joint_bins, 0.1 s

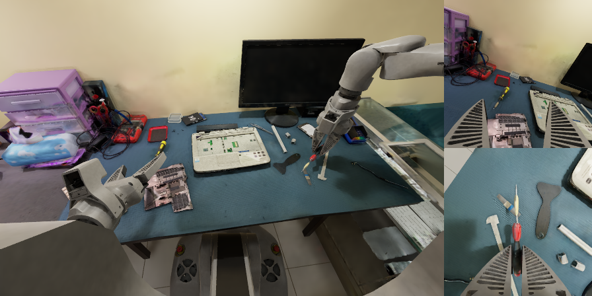R joints 25 -65 -111 -89 -4 20 73, 362 -350 60, -1 -1 -100, 72 70 -1, 18. L joints 141 -17 -9 -167 -17 31 -11, 216 256 171, 93 -1 -37, 11 -95 30, 119. Base. Head 0 44. Camera -118 24 572, 70 0 -71, 0 -100 -1

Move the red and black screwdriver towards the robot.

128 128 128 128 128 128 128 29 128 128 128 128 128 128 128 253 128 128 128 128 128
